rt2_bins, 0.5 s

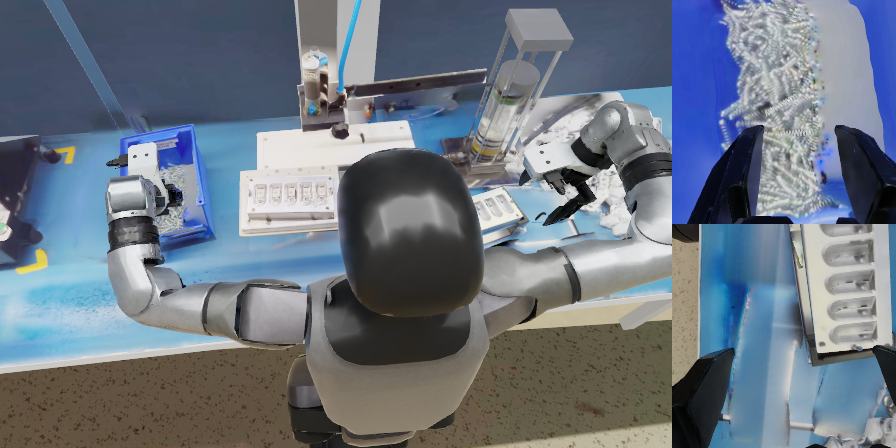R 214 -287 154, -6 30 -95, 99 16 -1, 81. L 315 364 77, 59 3 -81, 8 -100 2, 40. Camera -185 74 740, 54 -3 -84, -6 -100 0

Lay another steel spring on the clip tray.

0 128 128 128 128 128 128 0 128 128 120 127 134 130 130
